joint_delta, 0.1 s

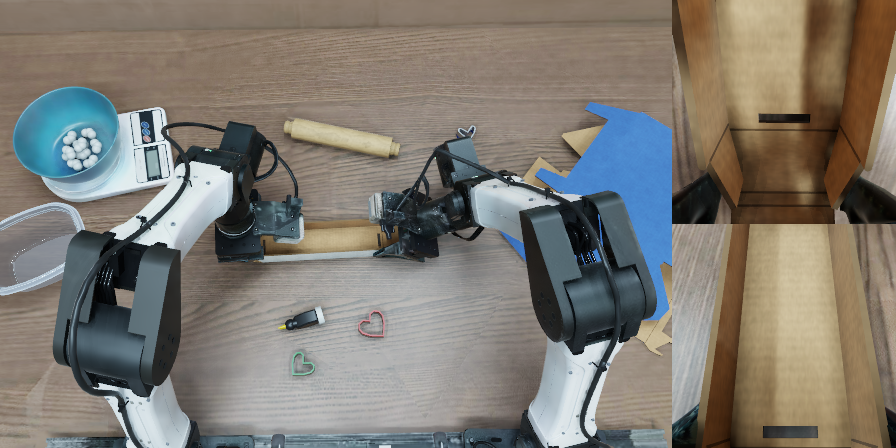R joints 14 119 63 -22 -48 -74, 336 -45 17, -5 75 -66, 100 5 -2, 55. L joints -13 112 72 -52 0 73, 329 172 32, -2 1 -100, -100 -7 2, 53. Camera 26 22 900, 36 0 -93, -2 -100 -1

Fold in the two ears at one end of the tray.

R500500500500500498497 L500500499500500500493
